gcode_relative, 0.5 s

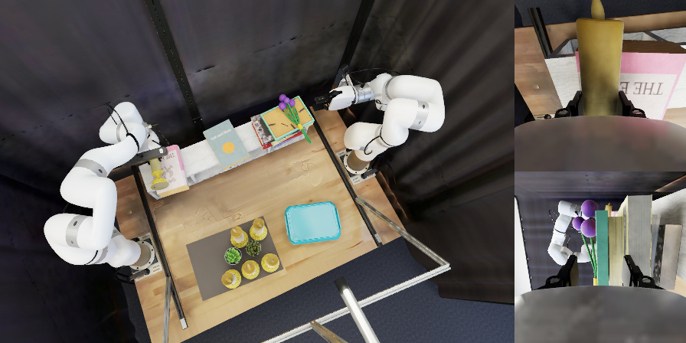R 251 -408 263, 16 99 0, 0 0 -100, 51. L 313 317 219, -26 3 -97, -10 -99 0, 40. Camera -294 112 1481, 29 -13 -95, -41 -91 0

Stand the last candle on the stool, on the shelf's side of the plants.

T1 G91 G1 X0.0 Y0.0 Z0.0 A0.0 B0.0 C0.0 S51.6
T2 G91 G1 X-7.9 Y-2.7 Z29.9 A1.6 B1.0 C2.5 S0.0
